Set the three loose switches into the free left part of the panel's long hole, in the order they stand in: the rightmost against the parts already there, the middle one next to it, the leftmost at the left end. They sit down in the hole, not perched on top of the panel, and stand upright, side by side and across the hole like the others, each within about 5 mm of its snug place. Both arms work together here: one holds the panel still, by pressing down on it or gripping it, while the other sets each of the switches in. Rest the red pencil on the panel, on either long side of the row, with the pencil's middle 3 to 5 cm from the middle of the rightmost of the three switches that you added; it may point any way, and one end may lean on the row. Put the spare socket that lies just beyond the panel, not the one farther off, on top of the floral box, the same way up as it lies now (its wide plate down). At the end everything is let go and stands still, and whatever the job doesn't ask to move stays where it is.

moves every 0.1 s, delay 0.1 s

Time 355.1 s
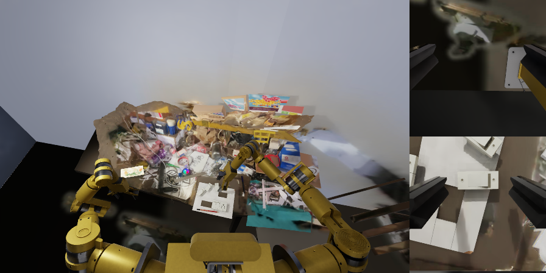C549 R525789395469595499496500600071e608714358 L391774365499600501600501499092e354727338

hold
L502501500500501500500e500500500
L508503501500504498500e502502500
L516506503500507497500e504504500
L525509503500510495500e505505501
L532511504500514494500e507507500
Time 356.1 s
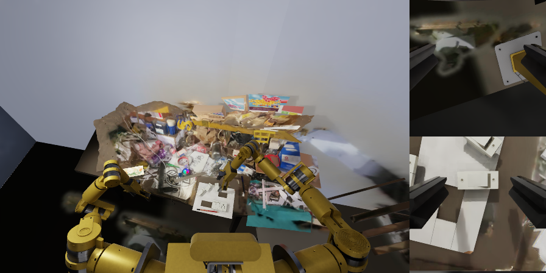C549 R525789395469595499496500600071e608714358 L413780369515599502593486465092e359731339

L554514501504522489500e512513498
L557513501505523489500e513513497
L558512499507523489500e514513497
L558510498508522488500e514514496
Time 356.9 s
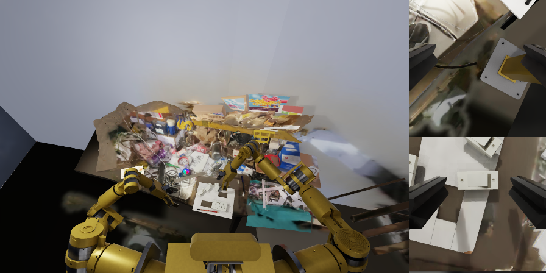C549 R525789395469595499496500600071e608714358 L462788370549587502541480411092e369742336

L546502493510517491500e513510496
L542501493509515492500e512509496
L536500494509513492500e510509495
L530499495508510493500e508508494
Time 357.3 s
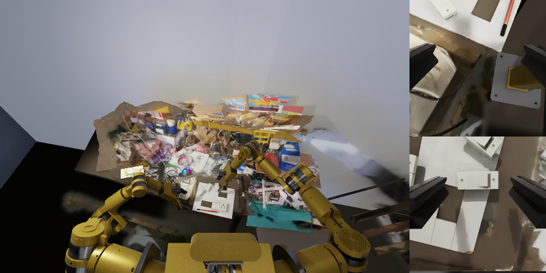C549 R525789395469595499496500600071e608714358 L481788368561579502514491401092e374746334

L524499495506508495500e507506496
L517499496504506497500e506504498
L510500497503503498500e503503498
L504500498e500501498
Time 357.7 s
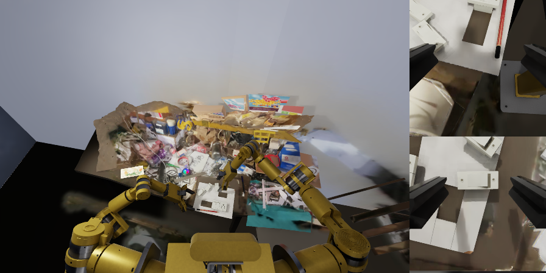C549 R525789395469595499496500600071e608714358 L490788367566575502504499400092e377748332

hold
hold
hold
hold
R499501499 L501505502500500500460
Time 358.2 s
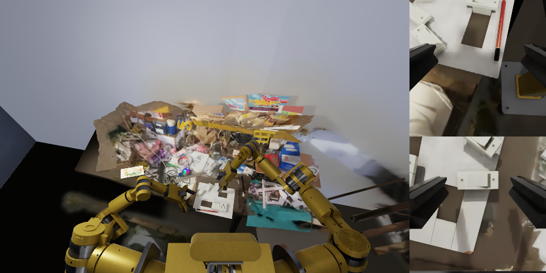C549 R525789395469595499496500600071e608714358 L490788366567574502503500400092e377749332

R499503499 L502509505500500500460
R499503499 L501510504499500500460
R499503499 L501509503499500500460
R499503499500499500500 L501508504500500500460
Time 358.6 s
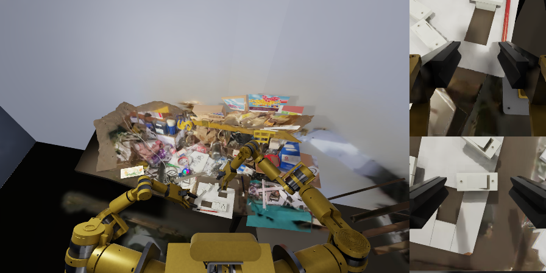C549 R525789395469595499496499600071e608714358 L491791368567574502503500400039e377749331

R499503499 L501507503500500500468
R500503499 L501507502500500500488
R500503499 L501506502
R500502499 L501505502
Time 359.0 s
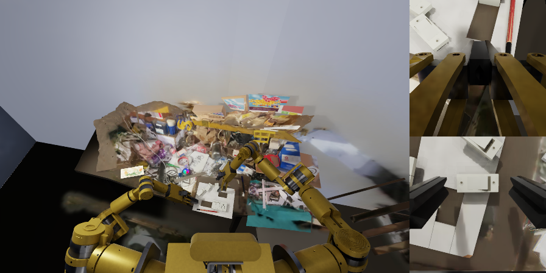C549 R524790395469595499495499600071e607715358 L491794369567574502503500400000e377750331

R500501499 L501504501
R499503500 L500502500
R499505500 L499502500
R499505499 L499502501
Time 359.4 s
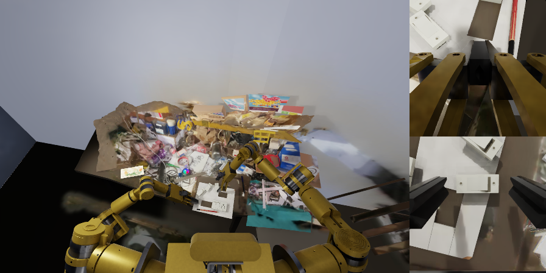C549 R524791395469595499495499600071e607715357 L491795370567574502503500400000e378750330

R499504499 L499501501
R499503499 L498501500
R499503499 L498501500
R500503500 L499501501
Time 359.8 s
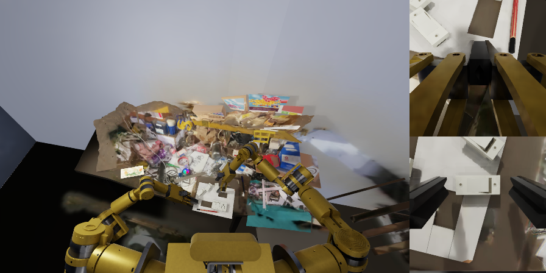C549 R524792395469595499495499600071e607716357 L491796370567574502503500400000e377750330

R500503500 L499501501
R499503499
R499503499 L499501500
R500503499
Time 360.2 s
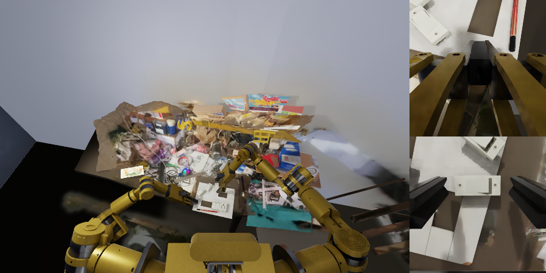C549 R523793395469595499495499600071e607716357 L491797370567574502502500400000e377750330

R500503499 L499502501
R500503500
R499503500 L499501500
R499503499
